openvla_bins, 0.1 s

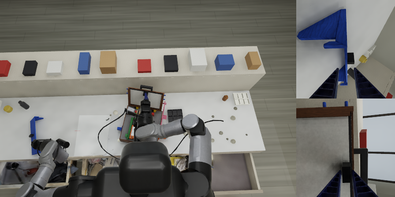R -17 -19 1230, -9 -76 65, 6 -65 -76, 21. L -695 265 1276, -74 -2 67, -66 -12 -74, 29. Camera 1341, 1 -42 -91

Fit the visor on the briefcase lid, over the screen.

128 128 128 128 128 128 49 126 128 129 128 128 128 71
